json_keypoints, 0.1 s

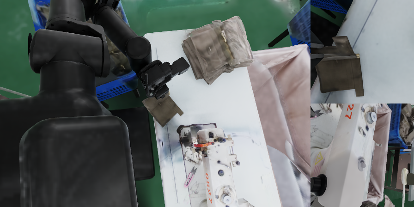R 260 -328 215, 80 21 -57, 27 -96 1, 107. L 188 213 124, 1 -5 -100, 47 -88 5, 9. Camera 161 40 834, 2 18 -98, 99 -11 0
{"right": {"points": [164.5, -353.8, 282.7, 243.0, -267.0, 214.0, 277.0, -389.0, 215.5]}, "left": {"points": [187.5, 218.8, 243.6, 195.3, 199.9, 124.5, 181.5, 225.8, 123.1]}}

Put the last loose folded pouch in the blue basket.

{"left": {"points": [176.2, 238.6, 303.1, 182.9, 228.9, 183.3, 171.5, 245.4, 183.0]}}
